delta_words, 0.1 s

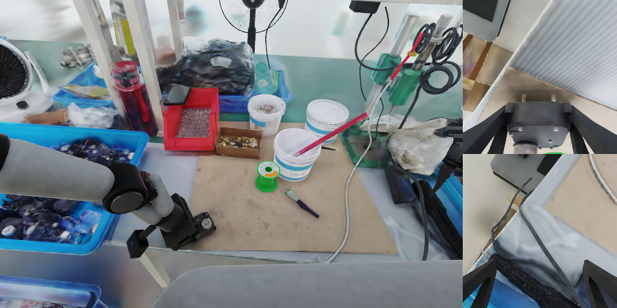R 451 405 246, -33 90 -27, -56 4 83, 80. L -102 523 255, 30 94 18, -50 0 87, 52. Base. Camera 546, -1 72 70, 100 1 0

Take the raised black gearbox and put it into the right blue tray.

R left 3 up 1 away 1 cw 1 open 1 L up 2 near 2 tipaway 0 close 40 B500500500
